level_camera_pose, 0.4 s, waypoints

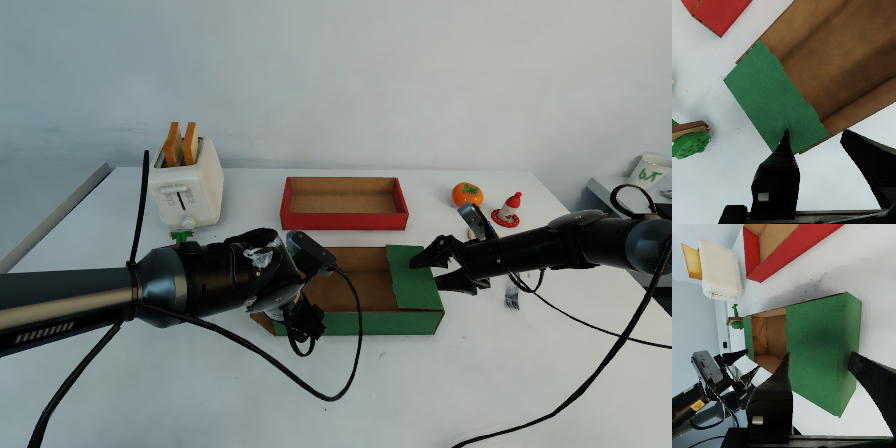R 176 410 317, -71 67 23, 68 73 -2, 74. L -70 427 249, -3 94 34, 79 23 -57, 66. Camera 512, 1 68 73, 100 -2 0
R544603329429567523568573498074 L483607312497594534579523443066

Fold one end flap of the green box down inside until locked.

R547605329423561519562578499043 L483605312497594534579523443065
